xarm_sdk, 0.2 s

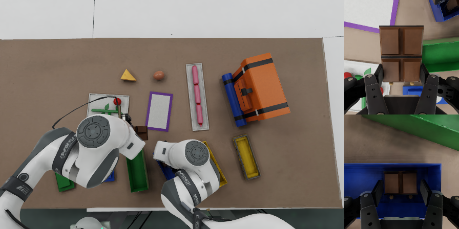R 358 26 24, -16 30 -94, 87 49 0, 65. L 466 159 131, 0 0 -100, -100 -6 0, 58. Camera 450 -11 870, 12 1 -99, -1 -100 -1
right.set_servo_cartesian([358.2, 26.4, 24.2, 179.7, -20.2, 119.2])
right.set_gripper_position(628)
left.set_servo_cartesian([466.1, 158.5, 130.9, -179.7, 0.1, -86.3])
left.set_gripper_position(561)

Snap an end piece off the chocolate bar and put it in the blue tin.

right.set_servo_cartesian([358.0, 26.3, 24.3, 179.8, -20.1, 119.1])
right.set_gripper_position(632)
left.set_servo_cartesian([466.2, 158.3, 131.1, -179.7, 0.1, -86.3])
left.set_gripper_position(174)
